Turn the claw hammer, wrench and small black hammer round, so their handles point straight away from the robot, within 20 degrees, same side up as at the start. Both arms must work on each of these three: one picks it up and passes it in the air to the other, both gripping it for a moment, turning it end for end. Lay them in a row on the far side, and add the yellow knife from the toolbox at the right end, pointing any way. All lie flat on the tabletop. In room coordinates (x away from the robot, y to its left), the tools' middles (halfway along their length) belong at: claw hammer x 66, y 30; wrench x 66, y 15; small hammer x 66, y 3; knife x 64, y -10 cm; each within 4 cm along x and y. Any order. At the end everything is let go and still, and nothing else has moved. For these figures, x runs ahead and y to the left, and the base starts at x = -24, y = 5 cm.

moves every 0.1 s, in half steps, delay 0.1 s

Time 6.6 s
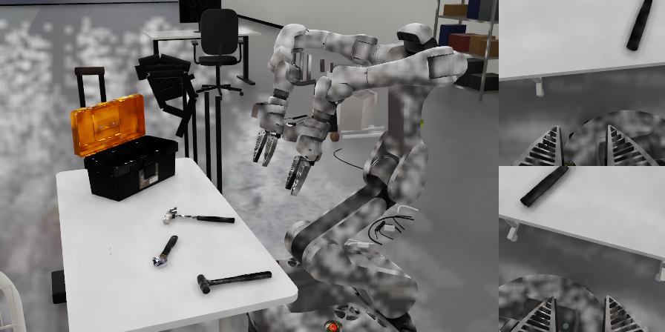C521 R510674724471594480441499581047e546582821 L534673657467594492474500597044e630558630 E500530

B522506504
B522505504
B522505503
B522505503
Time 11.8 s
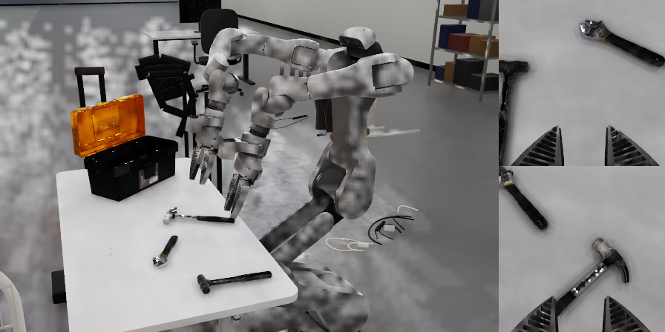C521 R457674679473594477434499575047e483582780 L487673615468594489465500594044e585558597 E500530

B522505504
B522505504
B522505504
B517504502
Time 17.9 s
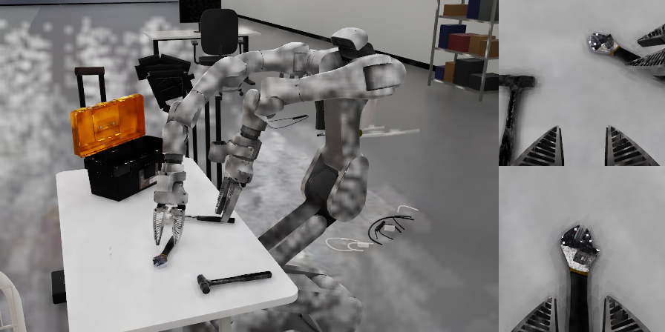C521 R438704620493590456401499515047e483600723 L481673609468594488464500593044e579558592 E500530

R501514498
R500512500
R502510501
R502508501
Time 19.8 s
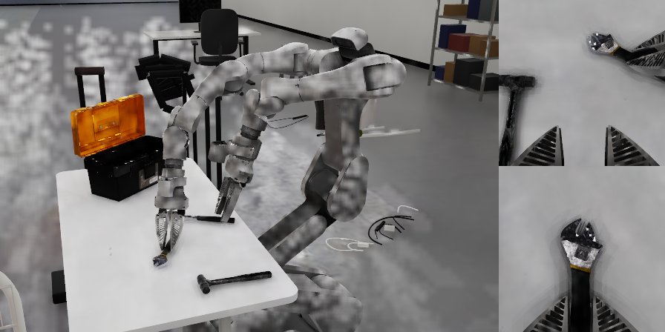C521 R438707620493590456401500514020e484602722 L481673609468594488464500593044e579558592 E500530

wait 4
R501472503 L484500525500514504500
R501442503 L465500551499528511500
R496446500 L476502544499524506500
R499444513499498502490 L482506545499524506500
R509440530499492502490 L471504553499532511500e491498504
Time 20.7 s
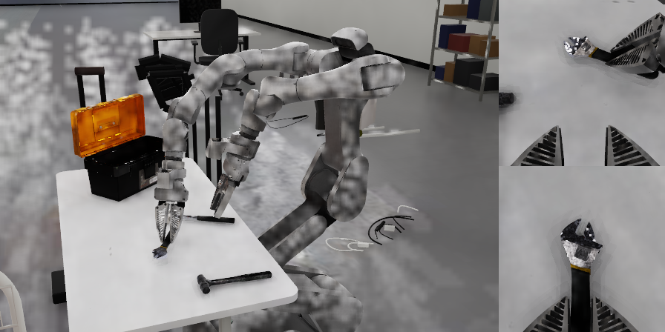C521 R439701621493590457401499513020e481596725 L475673616461592492478499597044e577558593 E500530

R502450522 L485506540502524505500e493494505
R500464534498492504490 L487504532500522504500
R511470554499486506490 L474500538499530511500
R505474541498488504490 L484504530499522506500
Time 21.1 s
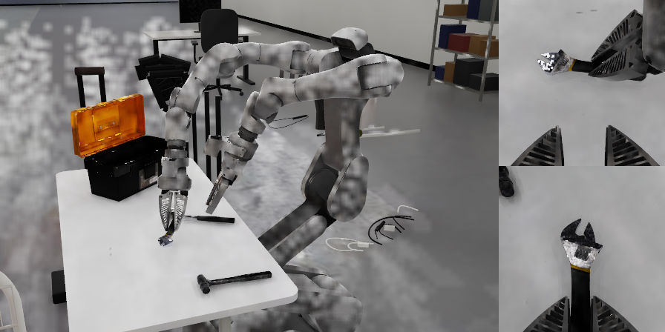C521 R442694628495590456400498507020e477589735 L470673624454589500496498600044e576558593 E500530

R502472538497488505490e486484554 L490508531500524504500
R511474547497482505490e487484566 L480504537500532509500
R515474556497480505490 L480504541500536512500
R511474551497478505490 L482506538500536512500
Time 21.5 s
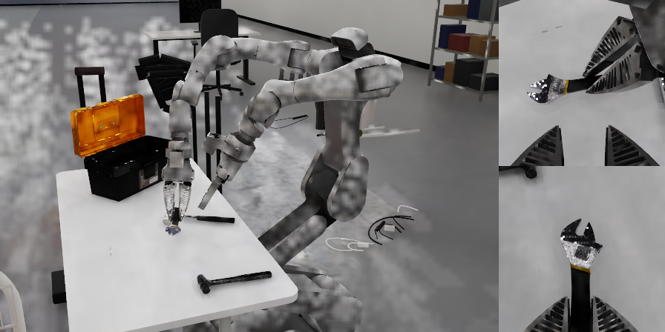C521 R444690638497589455400494495020e474584747 L466673631449586510517499599044e575559593 E500530

R512472545497478505490 L485506535499536511500
R509472542496478507490 L486506533499536511500
R509474537496476507490 L484502530500536512500e505526491
R510476533497476505490 L483502527502534513500e503528490
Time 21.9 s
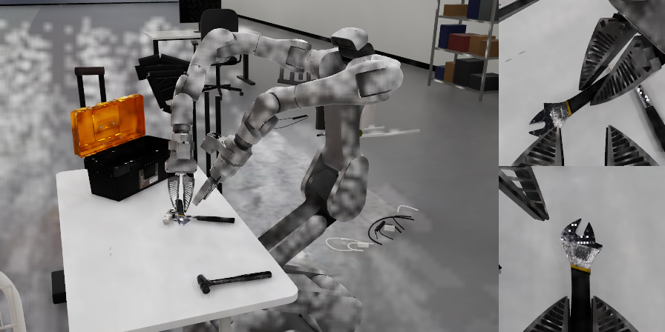C521 R446687648501589455403490479020e473579759 L462673639447581523543503590044e576562592 E500530

R510476528496476507490 L487508523500534512500
R508478527496474507490 L488508521500534512500
R504484514498484504490 L492504511501520507500
R501484510498486504490 L492504511501518507500
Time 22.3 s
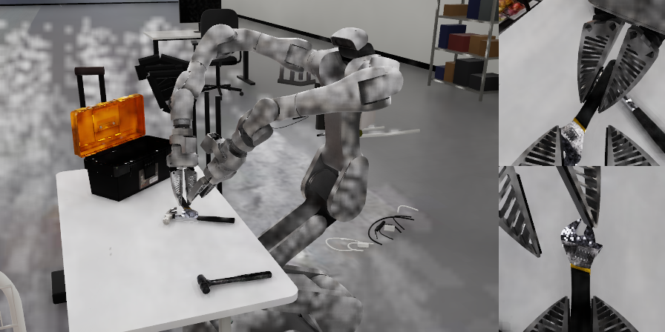C521 R448685655505589454408486463020e474577766 L459673643447577536562507578044e575565591 E500530

R504486514497482505490e504504523 L491504513500524509500
R505486512497484505490e504504523 L494506511501522507500
R504490502497492501490 L494504511501522507500
R504496497 L492504511501524507500
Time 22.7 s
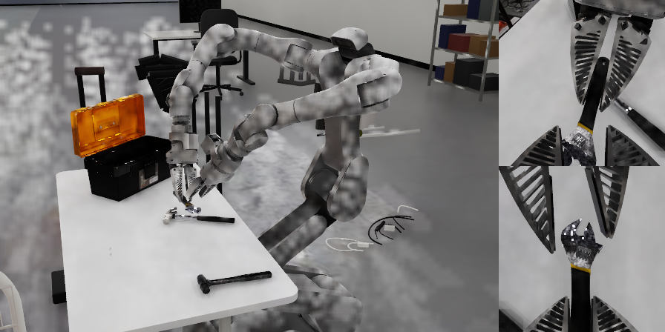C521 R449683657507589454413483454020e474577769 L458673646449574544573511568044e574567591 E500530

R499496497 L492504510501522507500
R499496497 L494506511500524509500e486526501
R499496497 L496506511500528509500e483530502
R499496497 L496506511501524507500
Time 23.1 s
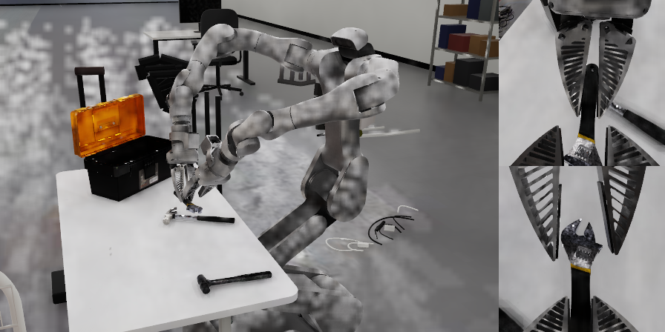C521 R449683657508589454413483453020e474577769 L456673648453571552583516554044e571570592 E500530

R499496497 L497506505501510503500
R499496497 L496502503
hold
hold
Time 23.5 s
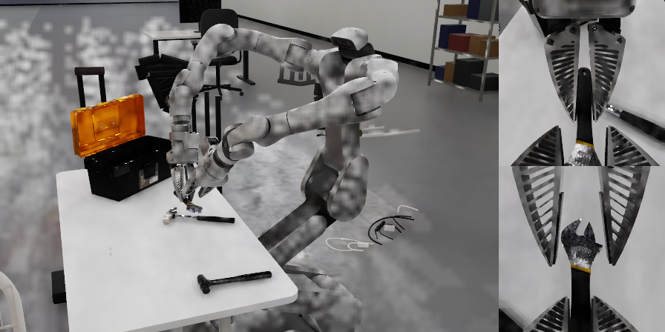C521 R449683657508588454413483453020e474577769 L456674649455570556586517547044e569573592 E500530

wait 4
L495514504
L492524507
L492526510
L494516506
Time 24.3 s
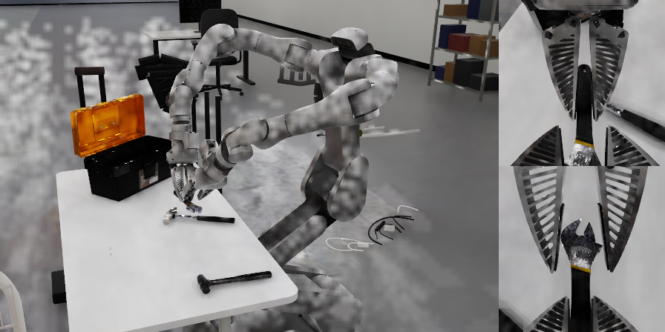C521 R449683657508588454413483453020e474577769 L455677649455570556586517548044e567574593 E500530

L494514506
L493512505
L494514506
L494512506
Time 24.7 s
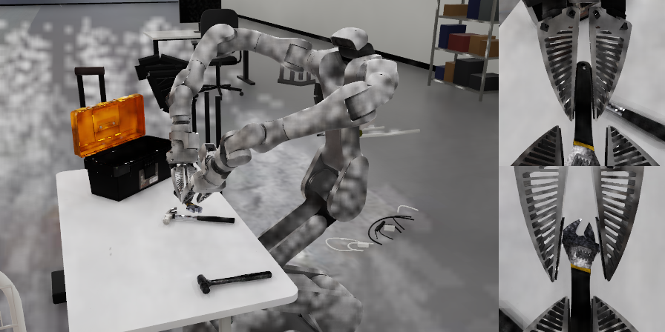C521 R449683657508588454413483453020e474577769 L454680651456570556586517548044e566576594 E500530

L495508504
L495508504
L494510503501502503500
L496508503502502501460
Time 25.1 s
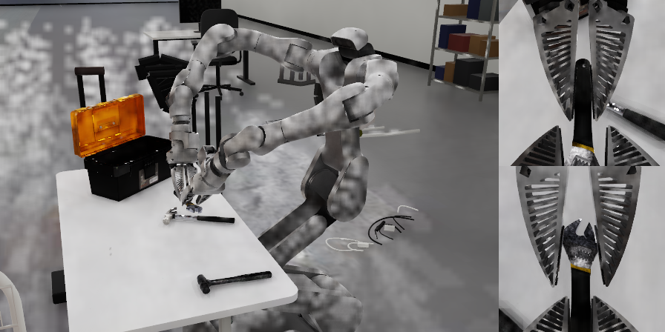C521 R449683657508588454413483453020e474577769 L453682651456570556586517548044e564577594 E500530

L499504502500502500460
L501498503500500500475
L499498502500500500479
L499498502500500500479
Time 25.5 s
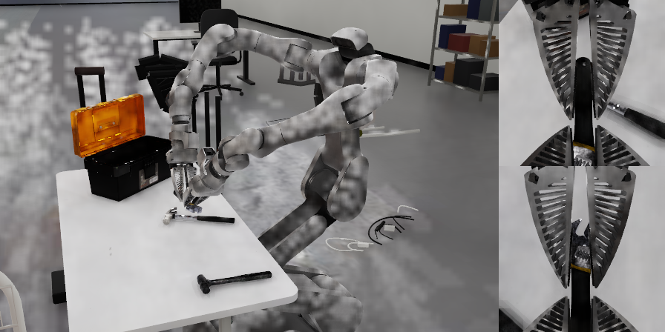C521 R449683657508588454413483453020e474577769 L453682651456570556586517547022e564578595 E500530

L500498500500500500479
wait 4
R500502500500500500528
R500502500500500500528
R500500500500500500526
R499500502500500500506
hold
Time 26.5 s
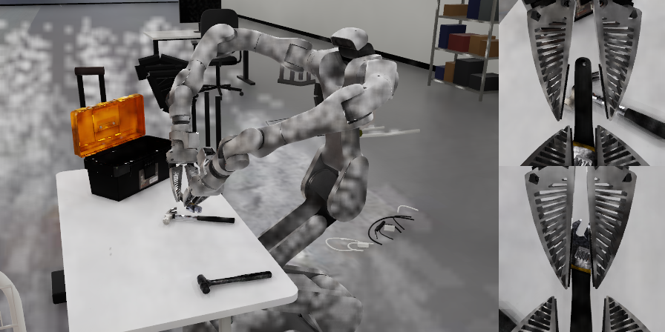C521 R449683657508588454414483453046e474577769 L453682651456570556586517547022e564578595 E500530

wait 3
R497474514
R496448528
R492438532
R478460549502508501500 L484504496502492501490
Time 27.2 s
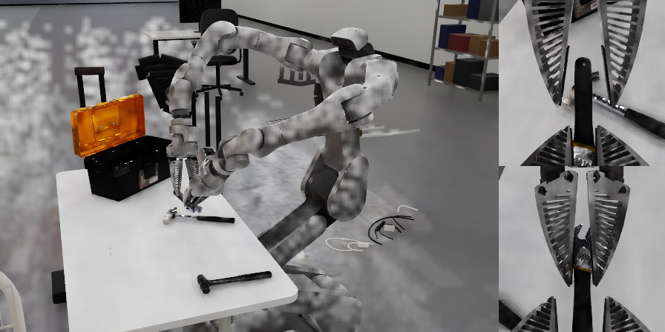C521 R450678659508588453414483453047e475575772 L453682651456570556586517547022e564578595 E500530

R467480564500514500500 L471508491503482499490
R467490564500514500500 L471512491503480499490
R468490562501514498500 L474514493501480498490
R468490567501516498500e520518552 L471514491503480499490
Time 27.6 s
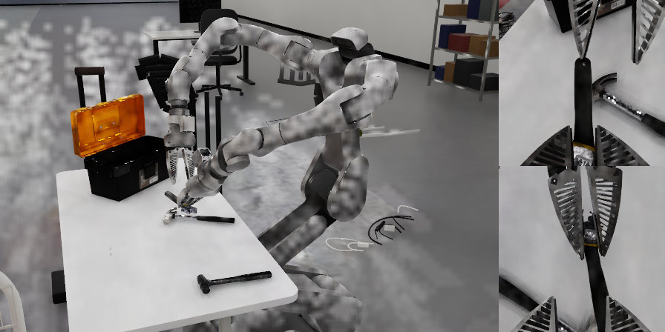C521 R444672670505588452410483459047e478573782 L447683649449569552580516557022e563579595 E500530

R468492562499514497500e520522550 L474514493504482497490
R470494563499516497500 L474516493504480497490
R469496570500516496500 L470514488501478498490
R471490562499514497500 L475514491501480498490
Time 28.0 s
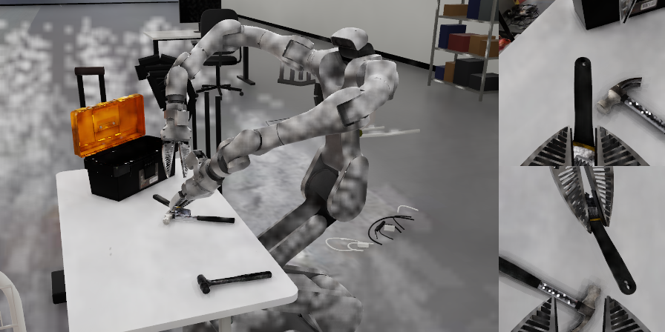C521 R439671682502588452406485468047e482575791 L441684647443568545571515568022e562580596 E500530

R468490562501514498500 L478514495504482497490
R465490568501516498500 L476514494504480497490
R468490562499516497500 L477514492501480498490
R468490562499516497500 L477514492501480498490e494522503
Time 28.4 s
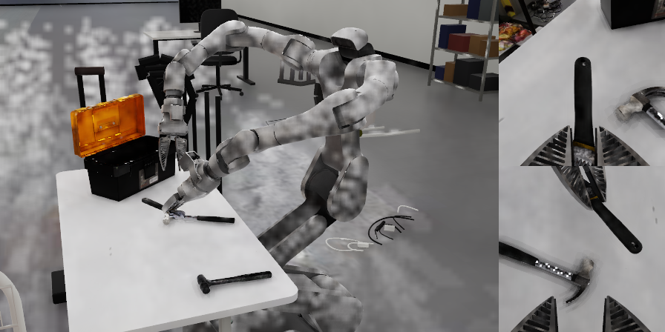C521 R434669693500587452404486476047e486577798 L436685646438568539562513577022e560581596 E500530

R467492569499516497500 L478514495503480499490e494524503
R468492562501516498500 L486522497504482497490
R467490564501516498500 L486520497502480496490
R467490569499516497500 L476512494504478497490
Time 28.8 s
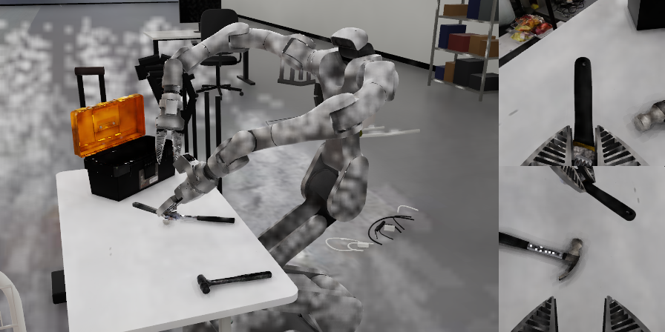C521 R427667706496587451402488487047e492580805 L431687644433568530549511586022e559585598 E500530

R468492562499516497500 L482514495504482497490
R468492562499516497500 L483514493501482498490
R467492569499516497500 L480512491501478498490
R470492563499514497500 L482512495503480499490
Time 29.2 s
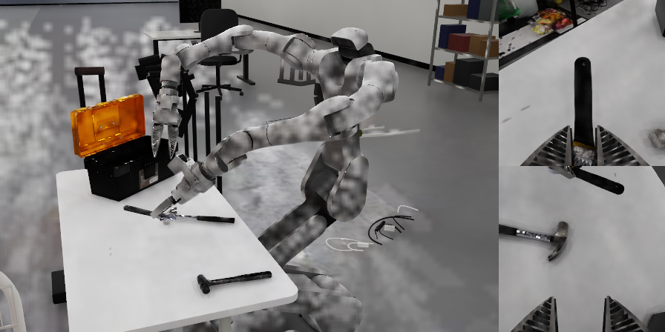C521 R421665718493587451401490497047e495582808 L426688643430568521536509593022e556587599 E500530

R470492563499514497500 L484514496503480499490
R470492568500516496500 L482514492504478497490
R473494562500516496500 L482512495502482496490
R470494563501516498500 L485512494501482498490
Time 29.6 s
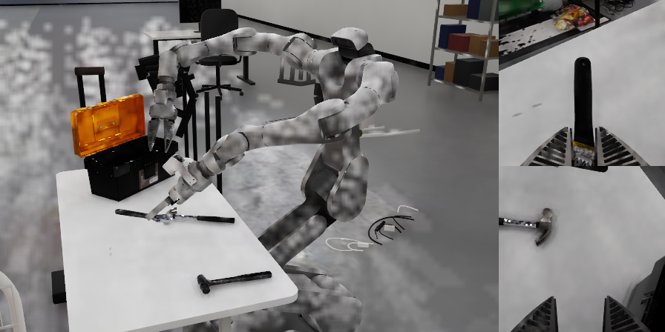C521 R416663730490587451401492506047e498585811 L422689641428568512523507597022e553590602 E500530

R469496570501516498500 L485512494503478499490e488528514
R473496562499516497500e508492507 L486512497503480499490e488528514
R473496562499516497500e505488503 L490518497504482497490
R453470556496514503500 L489516496502480496490
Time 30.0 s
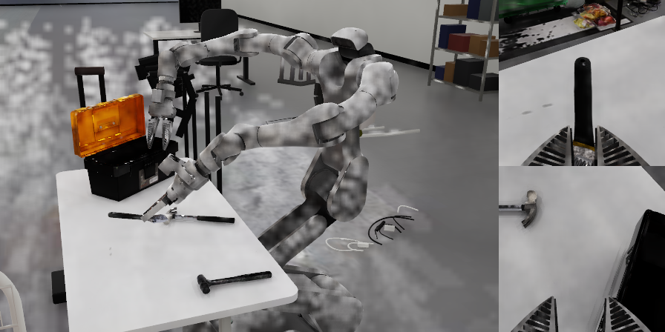C521 R411665744487588453402495517047e500586812 L419690640427568503509505599022e550593605 E500530

R462480552498512499500 L485510494501480498490
R473496558499514497500 L485510499503480499490
R473500562499516497500 L482508495504478500490
R474500556499514497500 L483506498504480500490
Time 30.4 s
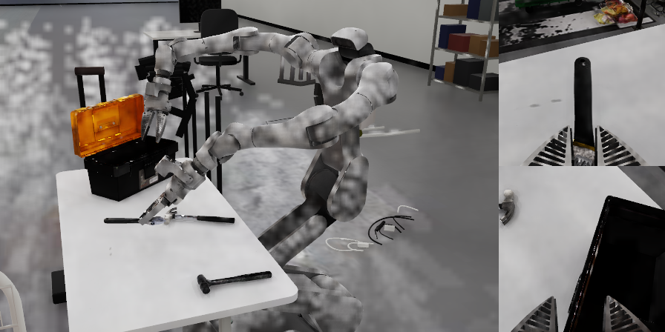C521 R404662755483587454404495526047e500584812 L416691639428570494495504600022e546596609 E500530

R473498558499516497500 L483506498503478499490
R471498562498518495500 L484508496503474499490
R478498549500514496500e491478495 L487506499502480501490e485522528
R479504546502514496500e491478495 L488510500504482502490
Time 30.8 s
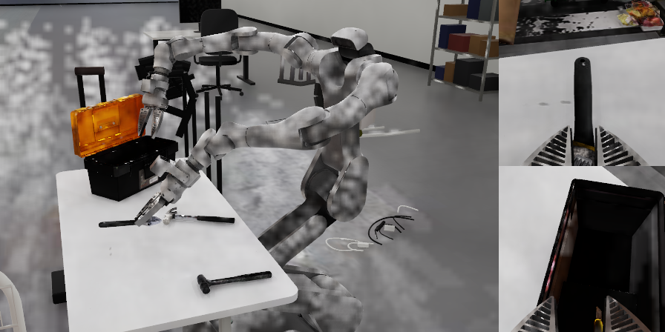C521 R399662767480587455407498537047e500584812 L413692638431570484479502598022e542599615 E500530

R469494549500518500500 L489516496503480499490
R476512539498514499486 L489522496503482499490
R488534526499508497486 L491524500502488501490
R496544511501502498493 L496530498502492501490
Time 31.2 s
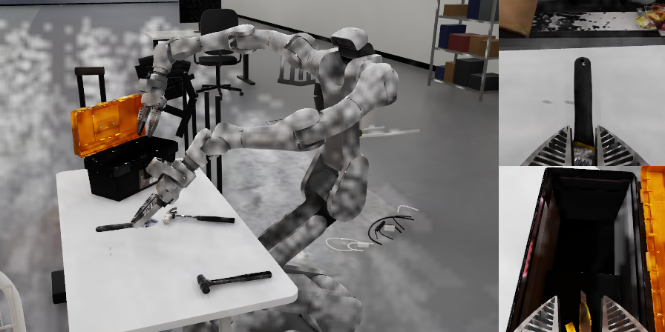C521 R395663775477587456411500546036e498582811 L411694637433571478469500595022e539602621 E500530

R500550504 L499532497
R502550501 L499532497
R502550501 L501532498
R501548503 L499528497
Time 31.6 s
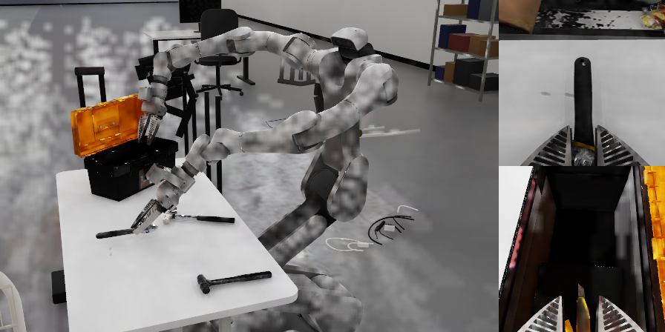C521 R394672775477587456411500546032e497584810 L411700637433571476466499594022e538604624 E500530

R501542503 L499522497
R502534501 L499516497
R500518500 L499510497
R498514499 L499508497
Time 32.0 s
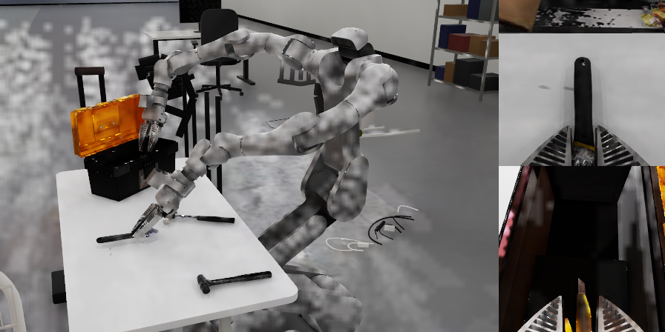C521 R395679776477587457411500546032e497586809 L411703637434571476466499594022e538606625 E500530

R496514498 L499506497
R500516500 L500508496
R500514500e498494499 L500508496
R498514499e498494499 L499508497
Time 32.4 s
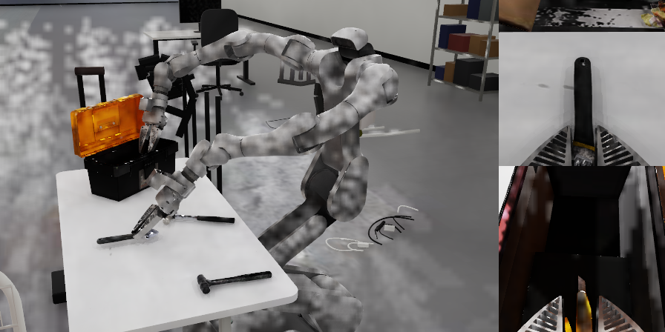C521 R395683776478587457411500546032e496587809 L411704637434571476466499594022e538606626 E500530

R494508499 L499506497
R496508498 L499504497
R498506499 L499504497497500501524e496494503
L500504496497500501524e496494503
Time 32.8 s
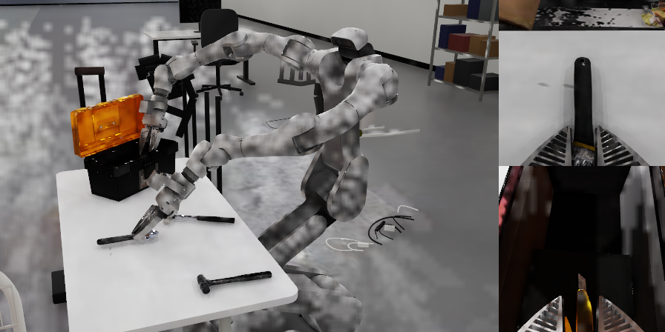C521 R395685776478587457411500546032e496587809 L411705637434571476466500594023e538606626 E500530

L495496497499500502522
R496498498 L499500497
R496498498
hold
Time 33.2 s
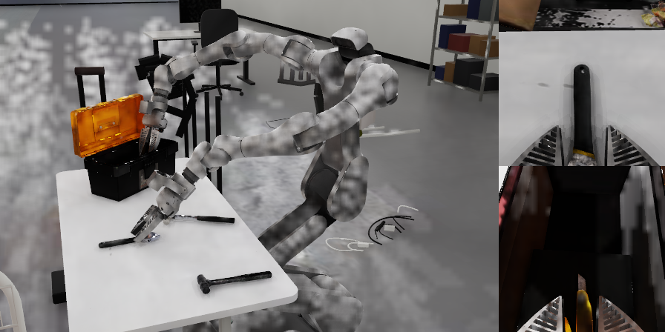C521 R395685776478587457411500546032e495587808 L411705637433570476466500594044e537606626 E500530

hold
hold
hold
hold
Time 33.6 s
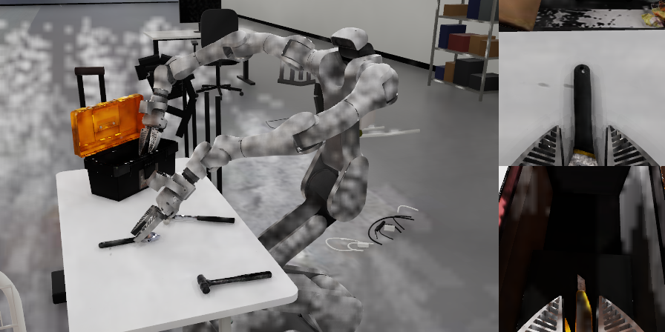C521 R394685776477587457411500546032e495587808 L411705637433570476466500594044e537606626 E500530

hold
R498504499
R496510500500502500500
R497512501
R498514499
R496514498
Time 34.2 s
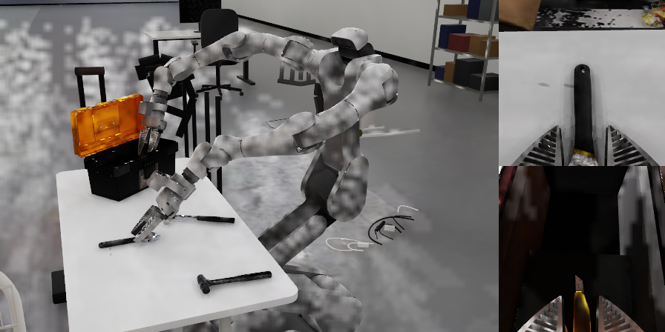C521 R394686775477587457412500547032e495587808 L411705637433570476466500594044e537606626 E500530

R497514501
R501516503
R502516501
R502512501
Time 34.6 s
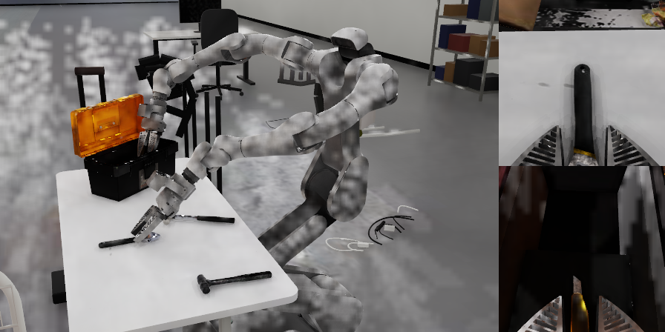C521 R393688775477587457412500547032e494588807 L411705637433570476466500594044e537606626 E500530

R500512500
R500514500
R502514501
R502514501
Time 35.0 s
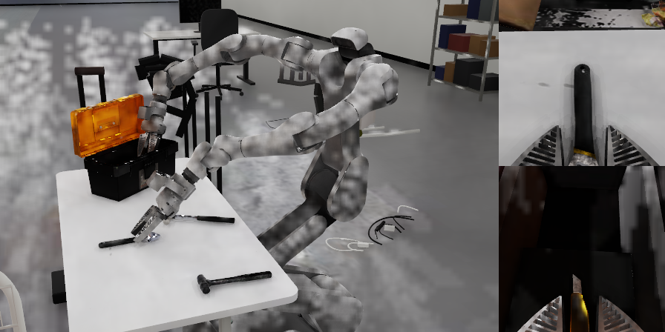C521 R393691775477587457412500547032e493589806 L411705637433570476466500594044e537606626 E500530

R502514501
R502512501
R502508501
R502506501
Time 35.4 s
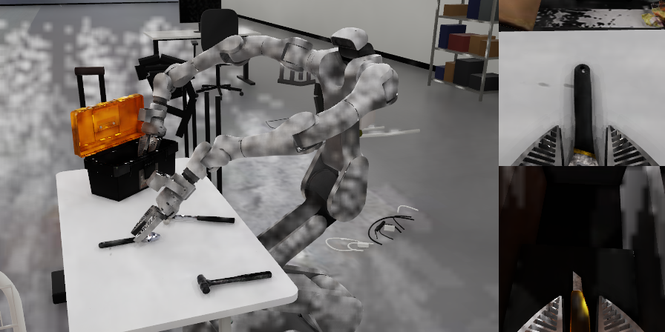C521 R393693775477587457412500547032e493590806 L411705637433570476466500594044e537606626 E500530

R502506501
R500506500
R500508500
R499508502
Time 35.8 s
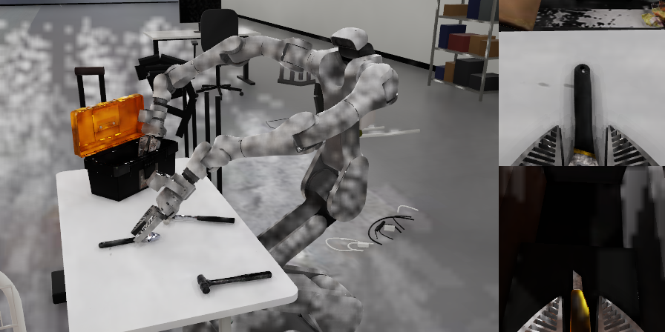C521 R393694775477587457412500547032e493591806 L411705637433570476466500594044e537606626 E500530

R500500500
R500500500
hold
R503502504
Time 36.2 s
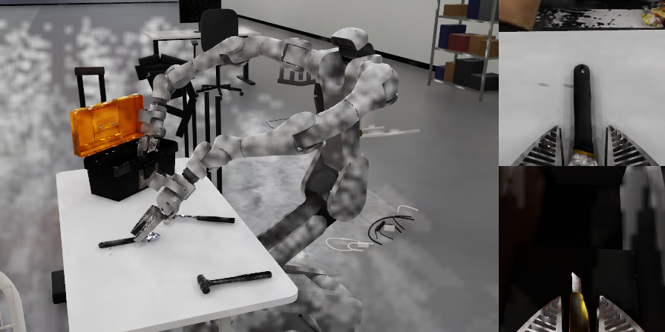C521 R392694774476587456412500547033e493591805 L411705637433570476466500594044e537606626 E500530

R503502504500500500467
R503502504500500500467
R504502502500500500484
R504502502500500500484
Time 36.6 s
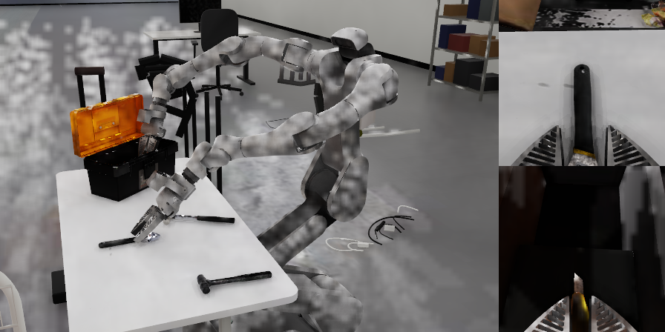C521 R392694775476587456412499547017e492591805 L411705637433570476466500594044e537606626 E500530

R502502501500500500484
R501502503
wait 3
R502470501 L504470497
R502438501 L507438495
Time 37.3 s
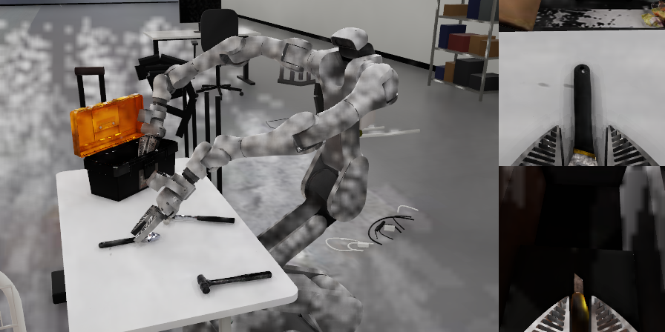C521 R392693775476587457412499547017e493590806 L411704637433570476466500594044e538605625 E500530

R495414493 L513440484501500498500
R491412491 L521462478
R494418494 L527476476
R496420491 L533486473500500496500
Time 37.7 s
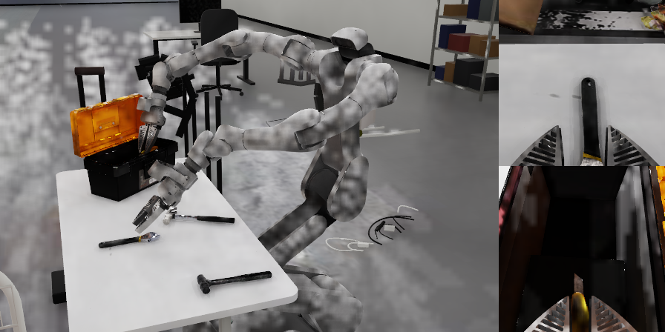C521 R393682775477587457412499547017e495586808 L413695635433571477466499594044e540601619 E500530

R496418486 L541494468
R494424485497502501490 L540496465500500496500
R494440465498508499490 L547498460
R494452444500512500490 L557500454501500494500
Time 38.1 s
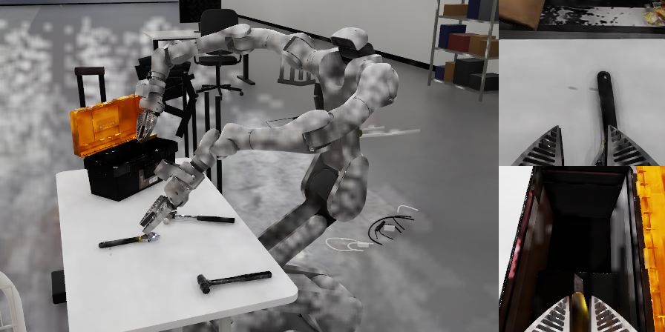C521 R392666773476587457412500548017e496581809 L421693629435572477466499594044e546600611 E500530

R495468454499508502490 L541502468
R498484449497508501490 L535500469
R496496436498514499490 L540498469499502497500
R498496433499512497490 L542500466500500496500e530478471
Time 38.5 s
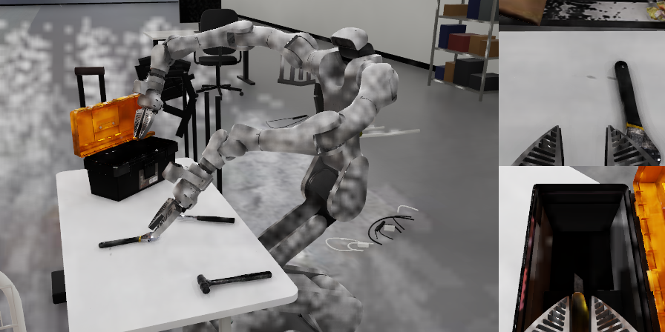C521 R391662764472587459416499555017e496578809 L429693623437574478466499594044e553599604 E500530

R500498434501512498490 L542502466e529476472
R499502431501514498490 L539492462501500498500
R503502436501510498490 L535494465
R502506437501510498490 L540500465500500496500
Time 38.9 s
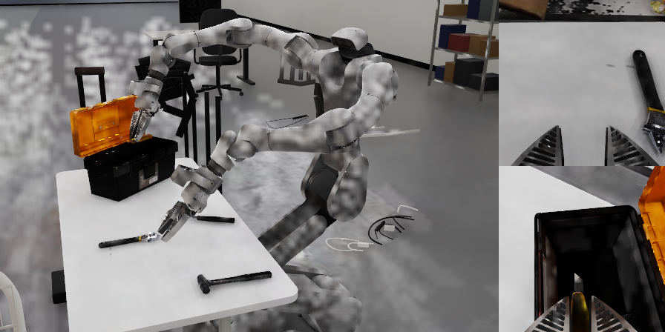C521 R389661751468587462422499563017e493575806 L437693616438576478466499594044e559595598 E500530

R502506430499514497490 L548502467501502494500
R504506438501512498490 L542502469
R504508438502510496490 L543502467500500496500
R503506428501512498490 L548502467500500496500
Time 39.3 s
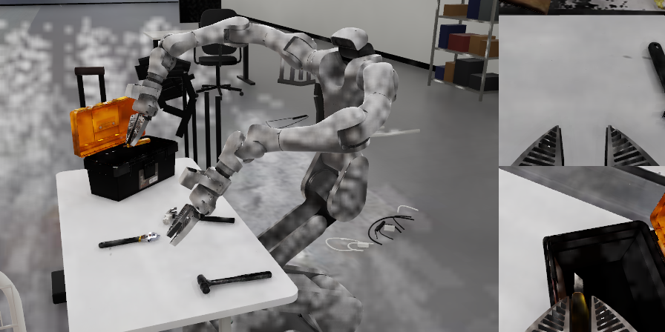C521 R388661740465586464427499569017e490574802 L444693610440577479466499594044e565594594 E500530

R501508439501512498490 L543502471500502496500
R506510439502512496490 L542504468501502494500
R502510430502514496490 L546502466501502494500
R500510438503512499490 L542502468
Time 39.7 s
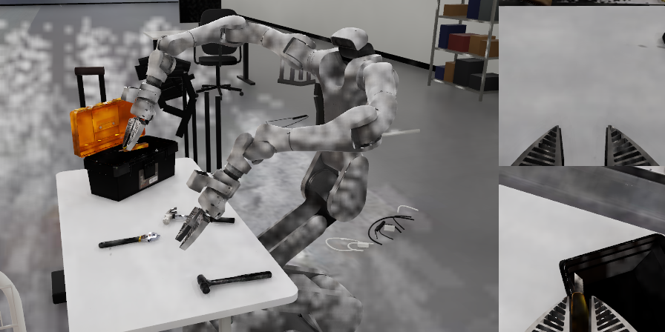C521 R388661725462587468435500576017e485572795 L452693604442579480466499594044e573591590 E500530

R500514438503514499490 L544502469500500496500
R497512427500516500490 L545502468501500494500e534480489
R497512435500514500490 L539502471e528480490
R497522439500516500490 L535496469500502496500
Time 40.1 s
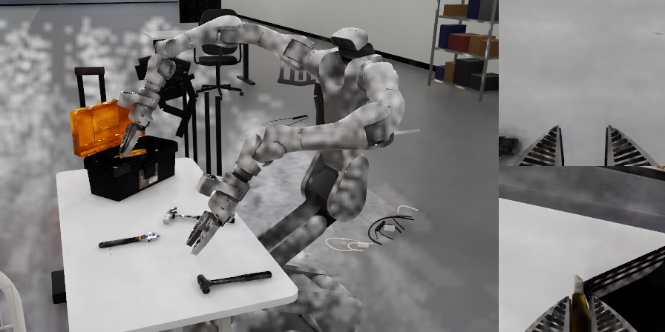C521 R387663713459587473444499583017e481571787 L461694598445581481466499594044e580589588 E500530

R495530434500520500490e477524451 L540498469
R499530444500516500490e480526457 L535500474500500496500
R504552459499514497490 L538502473499500493500
R502560460499514497490 L541502470501502494500
